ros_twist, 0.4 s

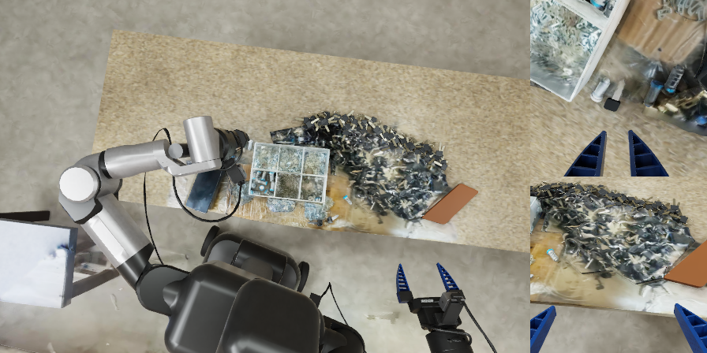R 240 -412 172, 76 31 -57, 37 -93 -2, 102. L 399 206 92, 22 -10 -97, -69 69 -23, 18. Camera 271 57 1034, 7 3 -100, 35 -94 0

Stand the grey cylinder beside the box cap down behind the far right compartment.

right_twist: {linear: {x: 0.000, y: 0.000, z: 0.000}, angular: {x: 0.00, y: 0.00, z: 0.00}}
right_gripper: {position: 0.102}
left_twist: {linear: {x: 0.002, y: -0.030, z: -0.011}, angular: {x: 0.11, y: -0.96, z: -0.77}}
left_gripper: {position: 0.018}
